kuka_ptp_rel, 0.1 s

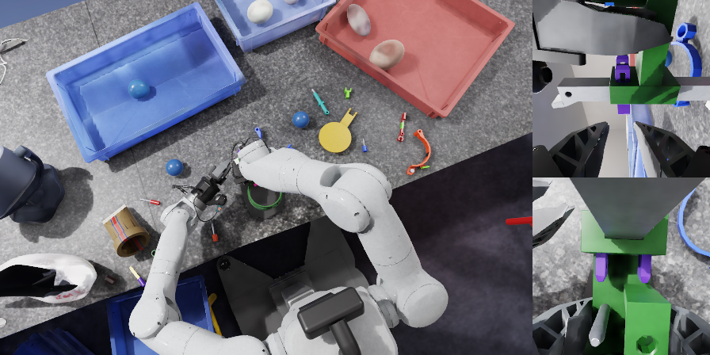R joints 37 -101 -67 -83 -163 32 -23, 469 -10 133, 15 1 -99, 10 -100 0, 44. L joints 35 -45 -6 -71 37 -30 32, 542 48 157, 46 -89 1, 2 0 -100, 23. Camera 191 77 1257, 22 -10 -97, -41 -91 0

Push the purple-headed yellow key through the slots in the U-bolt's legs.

R: GRIP(0.0)
L: PTP_REL {A1 0.00, A2 0.09, A3 0.00, A4 0.04, A5 0.03, A6 -0.12, A7 0.08}
L: GRIP(23.9)
